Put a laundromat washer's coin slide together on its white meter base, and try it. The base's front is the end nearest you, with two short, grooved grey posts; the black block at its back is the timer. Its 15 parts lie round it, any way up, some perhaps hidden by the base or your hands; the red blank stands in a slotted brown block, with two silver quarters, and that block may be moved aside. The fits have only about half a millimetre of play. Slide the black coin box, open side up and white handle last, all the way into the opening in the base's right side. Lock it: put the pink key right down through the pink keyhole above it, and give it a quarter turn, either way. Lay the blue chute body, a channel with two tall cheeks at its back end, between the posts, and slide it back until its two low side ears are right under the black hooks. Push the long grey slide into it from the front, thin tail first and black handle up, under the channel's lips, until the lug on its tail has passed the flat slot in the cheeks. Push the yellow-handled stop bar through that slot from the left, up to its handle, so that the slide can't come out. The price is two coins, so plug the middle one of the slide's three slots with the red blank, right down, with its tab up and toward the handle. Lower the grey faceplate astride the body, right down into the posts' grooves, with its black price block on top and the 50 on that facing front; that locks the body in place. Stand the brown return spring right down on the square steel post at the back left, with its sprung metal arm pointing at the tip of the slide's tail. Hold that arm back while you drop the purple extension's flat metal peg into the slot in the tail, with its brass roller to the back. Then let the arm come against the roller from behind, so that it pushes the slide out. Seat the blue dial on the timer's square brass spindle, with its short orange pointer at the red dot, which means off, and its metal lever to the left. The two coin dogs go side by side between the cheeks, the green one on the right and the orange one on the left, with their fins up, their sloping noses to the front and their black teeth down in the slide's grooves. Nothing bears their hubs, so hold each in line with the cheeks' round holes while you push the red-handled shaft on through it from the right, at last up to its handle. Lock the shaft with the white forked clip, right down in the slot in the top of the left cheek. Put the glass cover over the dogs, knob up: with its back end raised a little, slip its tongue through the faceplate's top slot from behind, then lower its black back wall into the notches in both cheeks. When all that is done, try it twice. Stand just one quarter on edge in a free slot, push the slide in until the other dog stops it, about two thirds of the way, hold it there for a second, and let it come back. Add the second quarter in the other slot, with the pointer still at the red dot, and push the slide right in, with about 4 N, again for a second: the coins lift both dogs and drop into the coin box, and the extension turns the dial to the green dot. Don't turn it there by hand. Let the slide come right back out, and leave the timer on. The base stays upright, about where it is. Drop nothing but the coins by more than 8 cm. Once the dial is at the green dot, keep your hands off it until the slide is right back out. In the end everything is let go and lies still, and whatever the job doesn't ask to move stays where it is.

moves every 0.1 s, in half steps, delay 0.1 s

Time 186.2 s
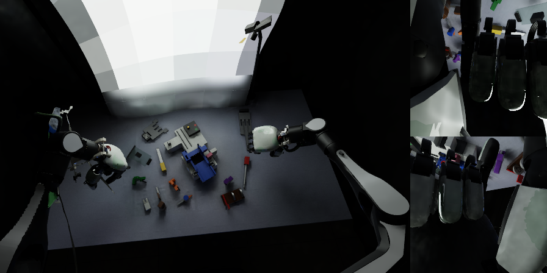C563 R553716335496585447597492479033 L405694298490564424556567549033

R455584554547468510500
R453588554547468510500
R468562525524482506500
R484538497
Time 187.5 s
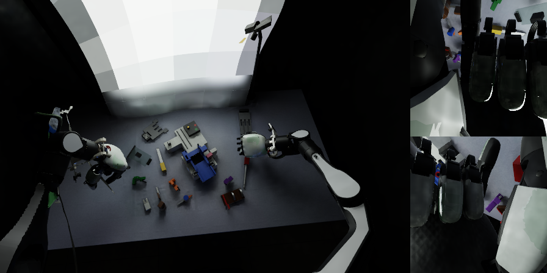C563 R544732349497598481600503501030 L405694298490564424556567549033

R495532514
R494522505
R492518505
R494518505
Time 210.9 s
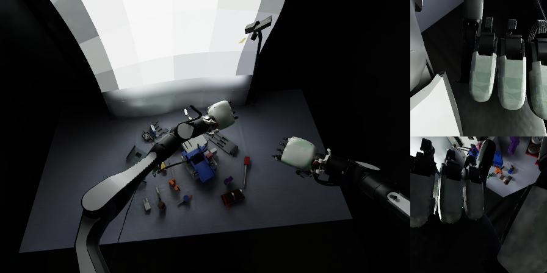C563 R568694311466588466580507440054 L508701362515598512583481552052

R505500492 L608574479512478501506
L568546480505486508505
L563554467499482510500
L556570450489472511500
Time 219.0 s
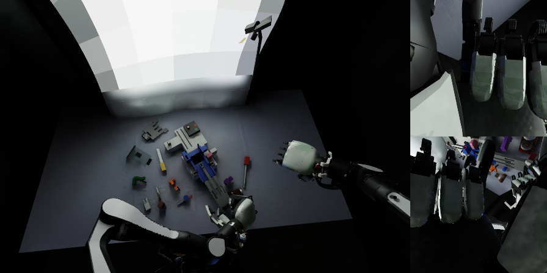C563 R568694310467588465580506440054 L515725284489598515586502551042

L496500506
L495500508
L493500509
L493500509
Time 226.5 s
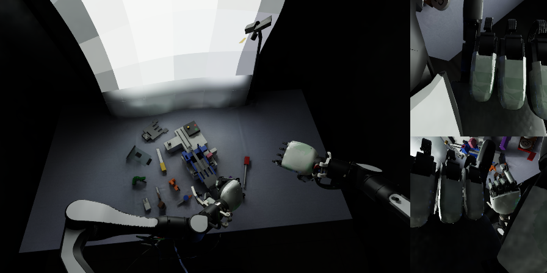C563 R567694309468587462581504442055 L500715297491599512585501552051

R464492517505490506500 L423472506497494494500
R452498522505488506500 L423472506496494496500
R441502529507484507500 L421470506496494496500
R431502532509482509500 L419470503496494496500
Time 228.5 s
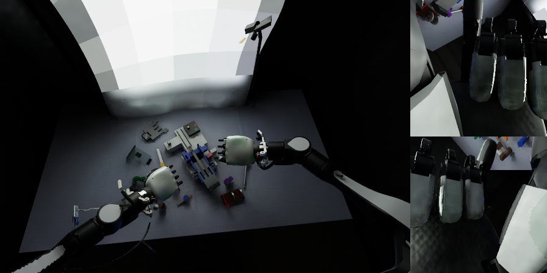C563 R517694322477591465597521491045 L451700298503600500579497561051

R437490507508486505500 L460496499496494496500
R437490507508486503494 L452492500496494496500
R431490508510484499494 L440490499495496494500
R417486509512482501500 L424486500497496494500
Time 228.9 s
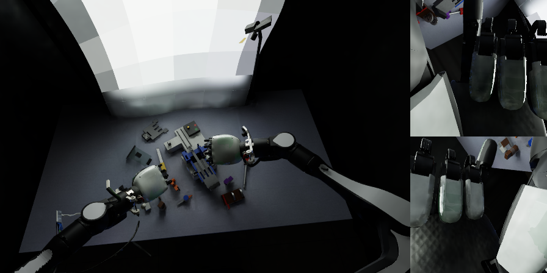C563 R504692324480593470598522503041 L442699298507600497578496562051

R437490505508486503500 L440490503498494498500
R438496503508488499500 L444490501496494496500
R433498508512488497500 L438490501497496494500
R417496507512484497500 L424490500495496494500
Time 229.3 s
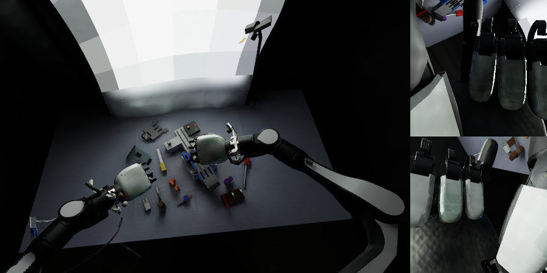C563 R492691326483595475597521512040 L431697298510599495576495564051

R436496501508488499500 L440492503496494498500
R436506501508488497500 L446490504498496498500
R430514502508488495500 L444490501497496494500
R420518501511488493500 L432492500495494494500
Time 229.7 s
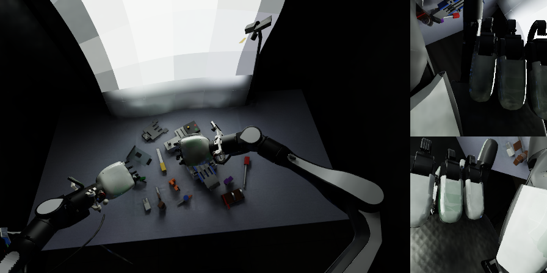C563 R482692326487597479596518520040 L420696298512599493574495567051

R440510497506490497500 L450494502496494498500
R444522493504492496500 L464496501496496496500
R442538497505492492500 L466496501499500494500
R434548497507492489500 L458500501495498494500
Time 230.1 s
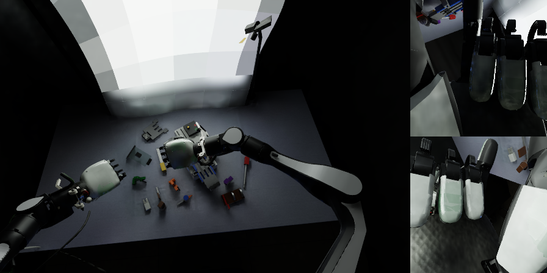C563 R470696327492598484596512527040 L409694298515599492573495568051

R449536490503492492500 L470498502496496496500
R453540488502494496500 L492498501
R454552492504496494500 L504500500
R451566492505496490500 L504502500
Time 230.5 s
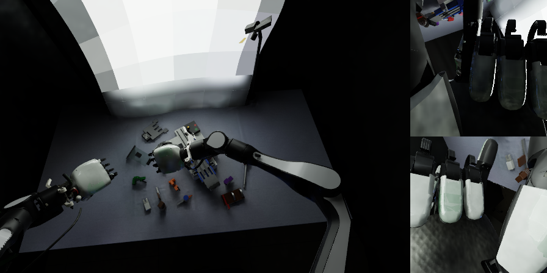C563 R462702326497599486595508530040 L404694299515598490571496570051

R463544489502494494500 L504502500
R467548487500496496500 L504500498
R471562490
R473572490500498496500
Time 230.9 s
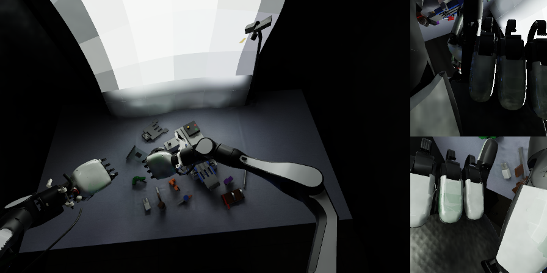C563 R455713325500599489595503533040 L405694299516598490571495570051

R479556486499498494500
R485546489
R489540493
R492540495
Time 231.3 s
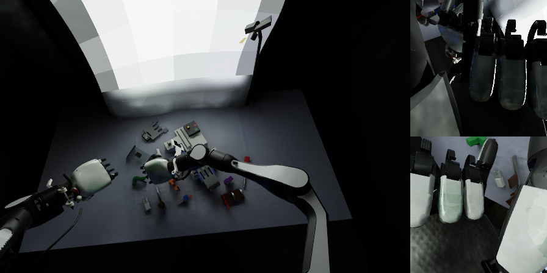C563 R452722323502599489594501534040 L405694298516598490571495570051

R497536494500500498500
R494530496
R494522496
R496520496
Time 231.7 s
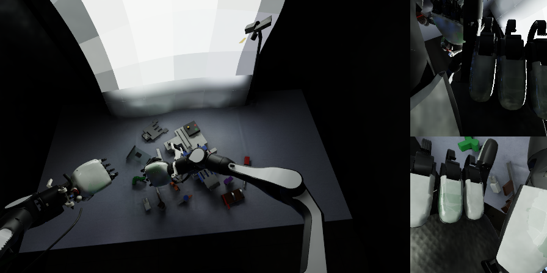C563 R452728322503599490594500534040 L405694298516598490571495570051

R496518498
R496520498500500498500
R496520498
R496512498
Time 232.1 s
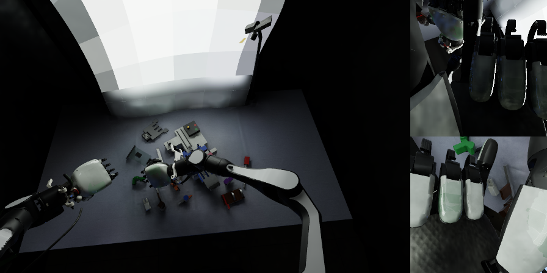C563 R451731322504599490594500534040 L405694298516598490571495570051

R498506498
hold
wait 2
R498512506
R495522512
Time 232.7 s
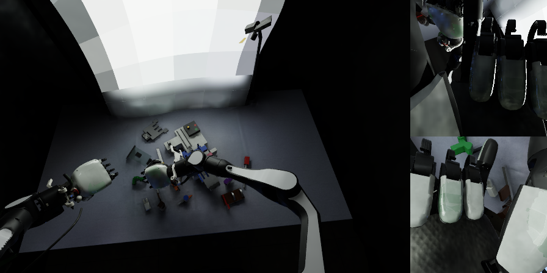C563 R451732322504599490594500534040 L405694298516598490571495570051

R492536519
R488544521
R493544517
R493536509
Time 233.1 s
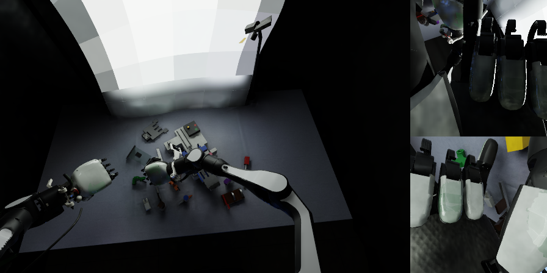C563 R450736327503600492594500534040 L405694298516598490571495570051

R496524500494500498461
R499516494496500498461
R501510490496500498477
R503510490496500498487
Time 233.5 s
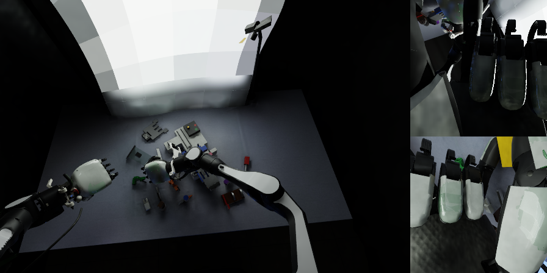C563 R449739329504600491594500533016 L405694298516598490571495570051

R503510490496500498487
R503510492496500498487
R500504494498500500490
R502498496
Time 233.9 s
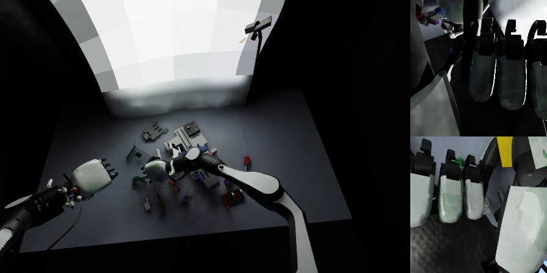C563 R449739329504600491594500533016 L405694298516598490571495570051

R502486498
R504476500
R502452502
R499432508
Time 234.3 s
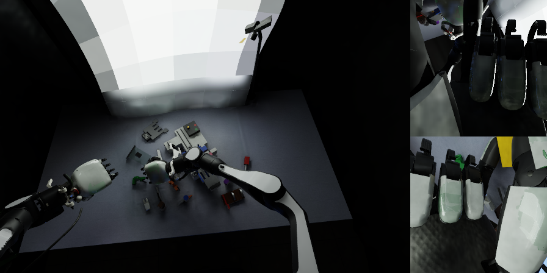C563 R450738327505599488594499533016 L405694298516598490571495570051

R497442514506500504490
R497462518508500505490
R499480516506500502490
R499488512
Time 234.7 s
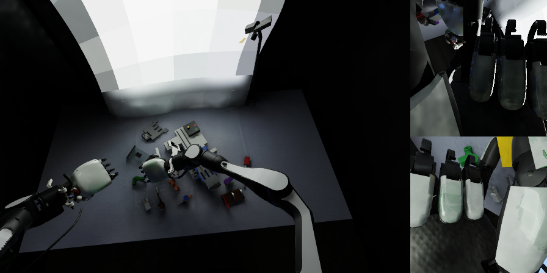C563 R449731327505599488594500533016 L405694298516598490571495570051

R499488510
R499488510
R499492510
R498494506
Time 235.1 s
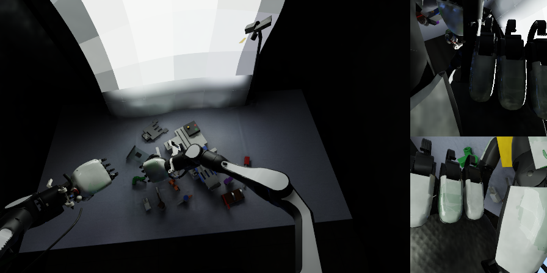C563 R449731327505599489594499533016 L405694298516598490571495570051

R498496504
hold
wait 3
R488496499500506502490
R476492500502510504490
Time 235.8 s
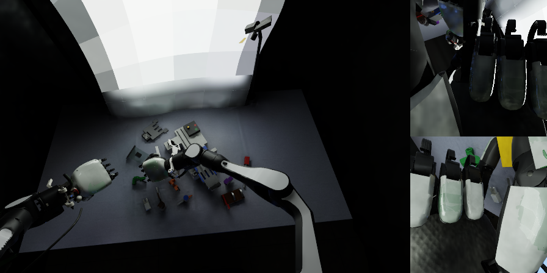C563 R449730328504599490595499532016 L405694298516598490571495570051

R455480508503526508490
R435472509505538510490
R427464508505550512490
R428462502505556512490
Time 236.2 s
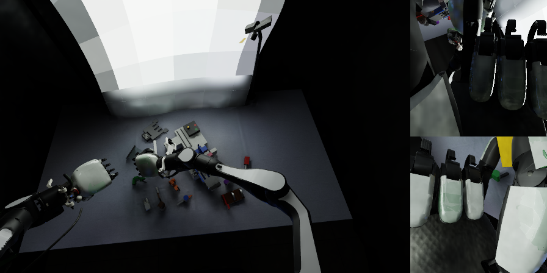C563 R442727332497600493599504512016 L405694298516598490571495570051

R445468491503560506490
R460474479500562502490
R481492462494564498490
R496500455493564493490
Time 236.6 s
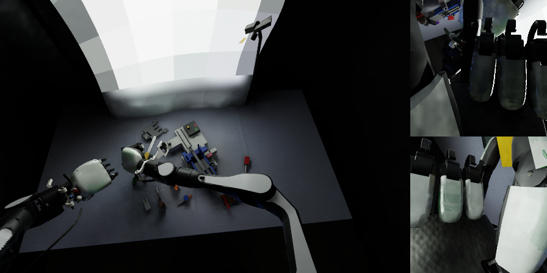C563 R435721333491600497595508469016 L405694298516598490571495570051

R514514453495562490490
R524524452497564490490
R532528452501560490490
R538528453503556490490
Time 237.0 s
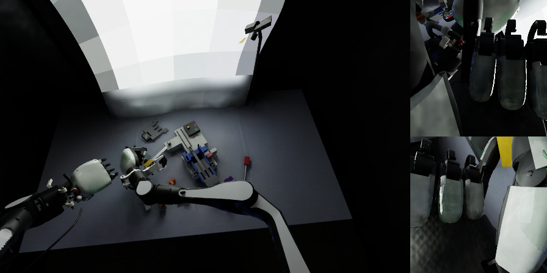C563 R440723325495600498568501427016 L405694298516598490571495570051

R535524461503540492490
R532516473502526496490
R521508488500514498490
R510502497
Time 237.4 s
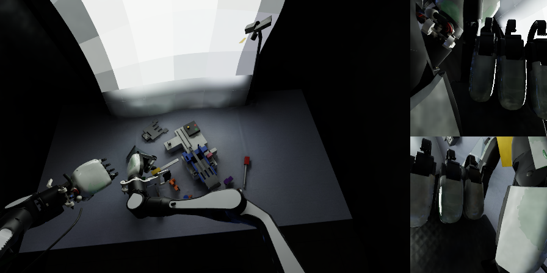C563 R446727320498600499551500414016 L405694298516598490571495570051

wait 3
R502498502
R504498504502502498490
R508494505503502492490
R510490503503502490490
R504494500
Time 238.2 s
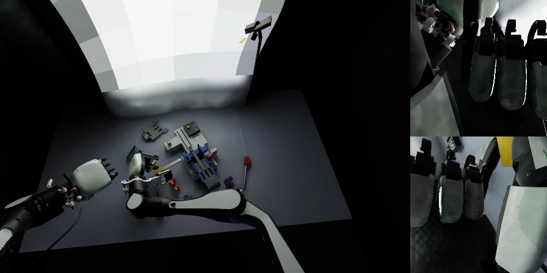C563 R448727320503600500550499414016 L405694298516598490571495570051

hold
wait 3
R506502502
R510504503500498498490
R510504505
